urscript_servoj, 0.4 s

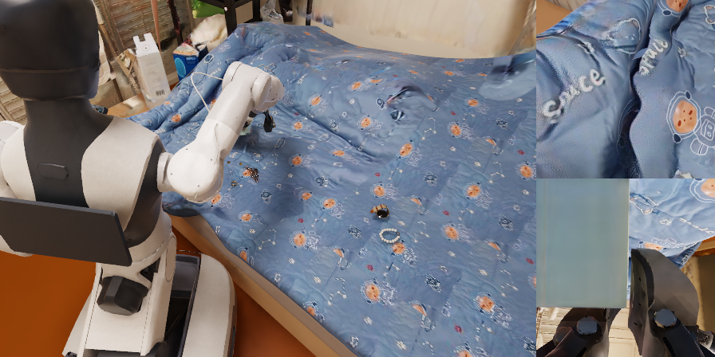R joints 24 -73 -90 -62 161 45 39, 541 -224 161, 12 56 -82, -99 3 -12, 2. L joints 113 -81 -89 -123 80 -2 -26, 451 242 189, 95 -13 -27, -13 -99 0, 126. Camera -482 -467 1012, 66 7 -75, 11 -99 0
servoj([0.4233, -1.2752, -1.5736, -1.0905, 2.8075, 0.7771, 0.6874]) # right
rq_move(252) # right
servoj([1.9772, -1.4105, -1.5538, -2.1478, 1.3910, -0.0421, -0.4610]) # left
rq_move(0) # left

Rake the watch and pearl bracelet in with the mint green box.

servoj([0.2685, -1.2656, -1.5332, -0.9689, 2.7962, 0.7765, 0.7794]) # right
rq_move(255) # right
